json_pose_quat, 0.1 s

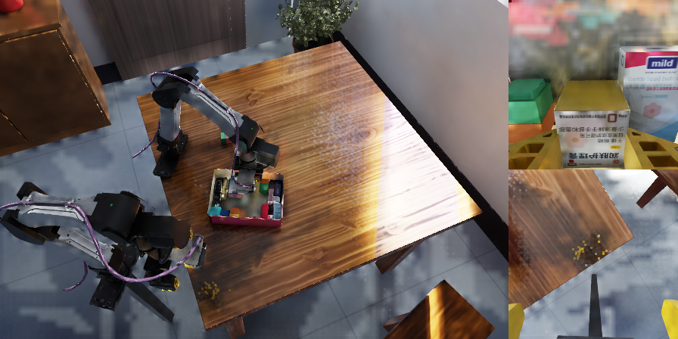R 255 -215 262, 34 2 -94, 6 -100 0, 93. L 319 176 49, 2 -3 -100, -99 -15 -1, 38. Camera 495 -430 1084, -14 53 -84, 97 24 -1
{"right": {"position": [0.255, -0.215, 0.262], "rotation": [0.005, -0.985, -0.030, -0.172], "gripper": 0.093}, "left": {"position": [0.319, 0.176, 0.049], "rotation": [0.005, 0.757, -0.653, 0.016], "gripper": 0.038}}

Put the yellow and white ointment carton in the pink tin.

{"left": {"position": [0.311, 0.173, 0.054], "rotation": [0.017, 0.764, -0.645, 0.018], "gripper": 0.035}}
